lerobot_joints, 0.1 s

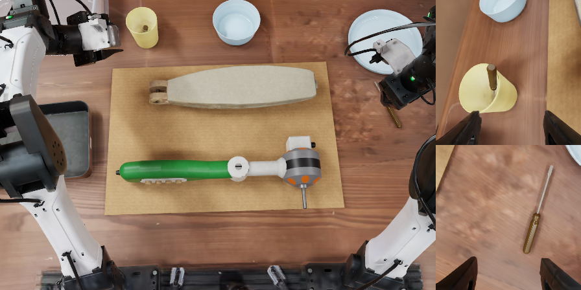R joints -16 113 92 -65 -3 -48, 377 -358 116, 8 3 -100, 51 -86 1, 46. L joints 11 128 106 -48 47 98, 512 244 147, 39 -67 -63, -89 -12 -43, 47. Camera 14 20 917, 31 0 -95, -2 -100 -1
{"right_j1.pos": -16.2, "right_j2.pos": 113.3, "right_j3.pos": 92.2, "right_j4.pos": -64.8, "right_j5.pos": -3.4, "right_j6.pos": -48.0, "right_grip.pos": 48, "left_j1.pos": 11.2, "left_j2.pos": 128.3, "left_j3.pos": 106.2, "left_j4.pos": -48.2, "left_j5.pos": 46.8, "left_j6.pos": 98.0, "left_grip.pos": 48}

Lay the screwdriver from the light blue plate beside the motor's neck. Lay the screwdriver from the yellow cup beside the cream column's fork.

{"right_j1.pos": -18.7, "right_j2.pos": 118.1, "right_j3.pos": 95.8, "right_j4.pos": -67.2, "right_j5.pos": -0.7, "right_j6.pos": -38.6, "right_grip.pos": 48, "left_j1.pos": 12.2, "left_j2.pos": 132.0, "left_j3.pos": 111.4, "left_j4.pos": -48.3, "left_j5.pos": 51.7, "left_j6.pos": 99.4, "left_grip.pos": 48}
